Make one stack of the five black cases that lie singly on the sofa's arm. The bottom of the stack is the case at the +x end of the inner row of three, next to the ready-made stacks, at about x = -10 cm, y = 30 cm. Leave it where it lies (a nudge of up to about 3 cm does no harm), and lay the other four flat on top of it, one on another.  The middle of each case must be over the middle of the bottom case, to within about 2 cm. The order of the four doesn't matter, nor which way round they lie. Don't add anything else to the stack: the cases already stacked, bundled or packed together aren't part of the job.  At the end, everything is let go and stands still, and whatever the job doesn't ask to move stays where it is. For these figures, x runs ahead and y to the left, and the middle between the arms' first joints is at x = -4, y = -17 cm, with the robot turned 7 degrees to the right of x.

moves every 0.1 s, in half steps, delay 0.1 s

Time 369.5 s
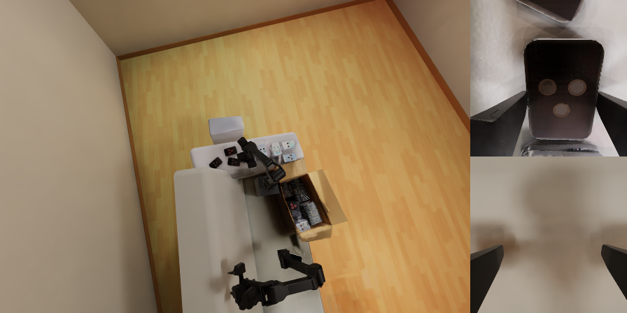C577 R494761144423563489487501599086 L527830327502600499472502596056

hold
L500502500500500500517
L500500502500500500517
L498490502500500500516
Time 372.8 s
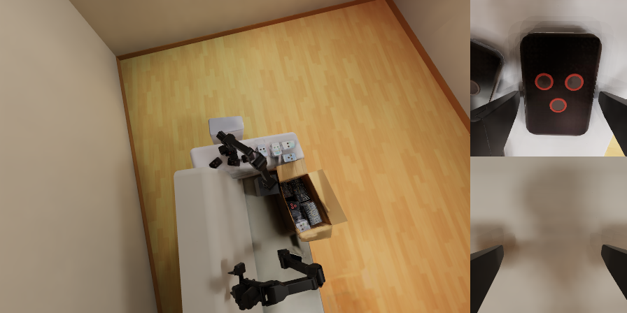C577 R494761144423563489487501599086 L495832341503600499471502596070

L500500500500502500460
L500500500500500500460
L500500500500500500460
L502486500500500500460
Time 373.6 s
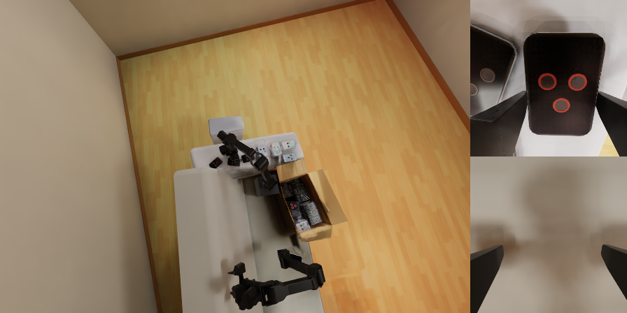C577 R494761144423563489487501599086 L500825339503600499472502596056

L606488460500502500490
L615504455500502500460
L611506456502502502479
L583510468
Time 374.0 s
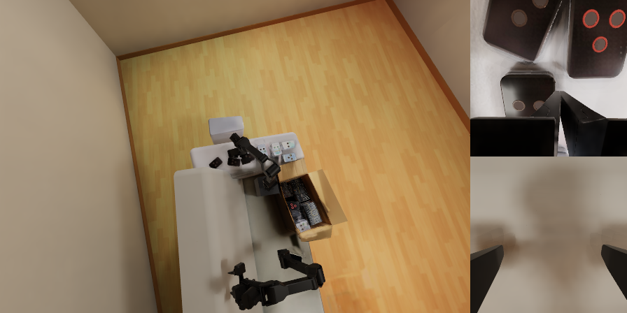C577 R494761144423563489487501599086 L521824330502600499473502596000

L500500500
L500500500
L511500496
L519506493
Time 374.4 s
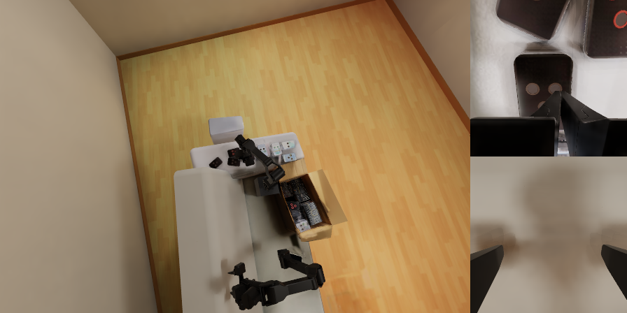C577 R494761144423563489487501599086 L526825328502600498473502596000

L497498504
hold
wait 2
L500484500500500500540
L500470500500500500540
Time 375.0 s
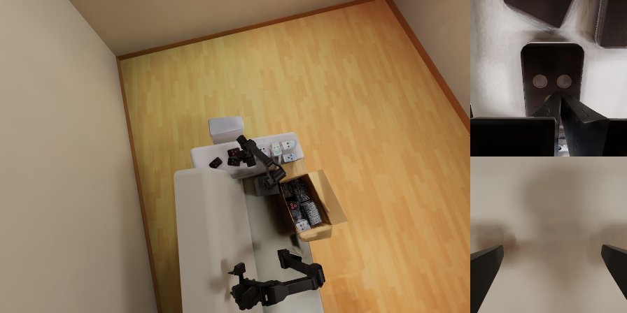C577 R494761144423563489487501599086 L525823329501600499472501596019

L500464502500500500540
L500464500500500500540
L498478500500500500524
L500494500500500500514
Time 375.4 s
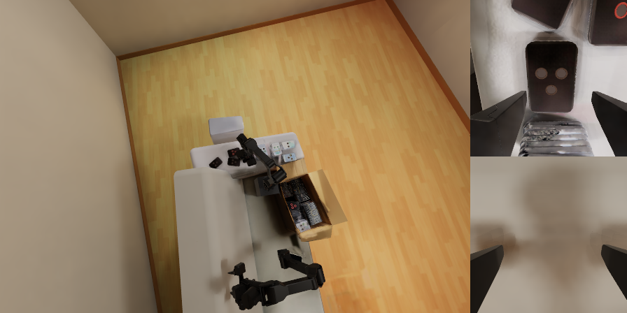C577 R494761144423563489487501599086 L525817329502600499472502596074

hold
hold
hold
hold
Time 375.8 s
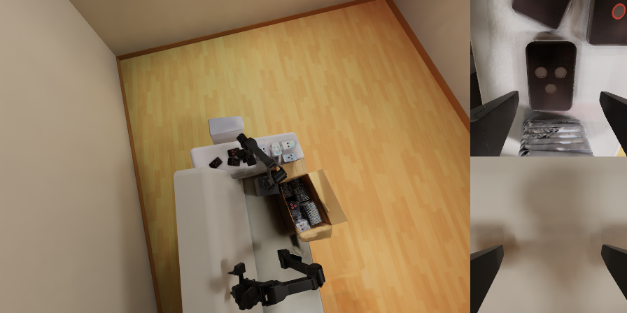C577 R494761144423563489487501599086 L525817329502600499472502596072

L487502504498500500500
L474502510496500499500
L441504522490498496500
L417508532485498495500
L406510539483498495500
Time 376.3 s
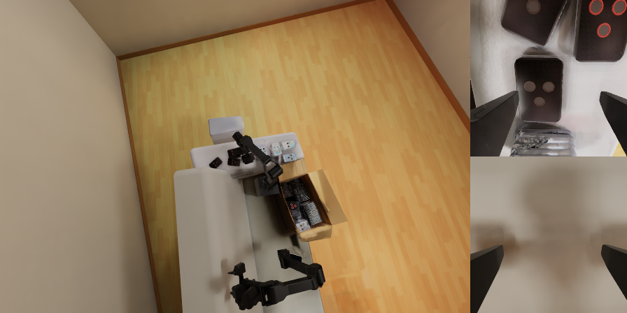C577 R494761144423563489487501599086 L512819334504600492471509595072

L406510539483500495500
L430506529489500496500
L455504516492500497500
L483502507
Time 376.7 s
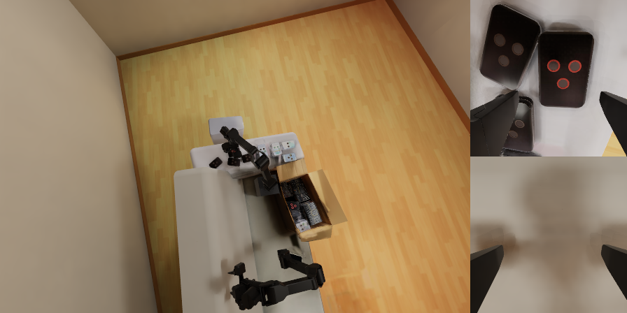C577 R494761144423563489487501599086 L501820339507598484472518594072

L493502503
hold
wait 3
L500506498502500502500
L502512498
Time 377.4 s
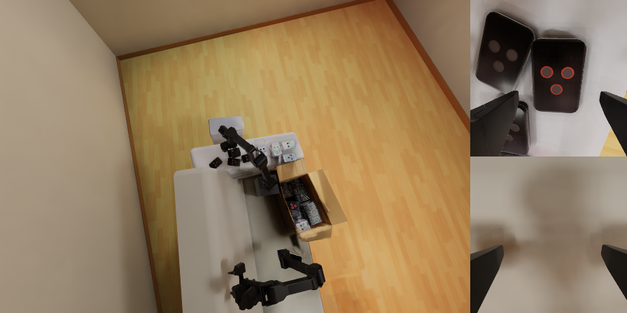C577 R494761144423563489487501599086 L500821339507598483472518594072

L503524496505502505500
L501534496507502507500
L501536494507502507500
L499530496505502507500
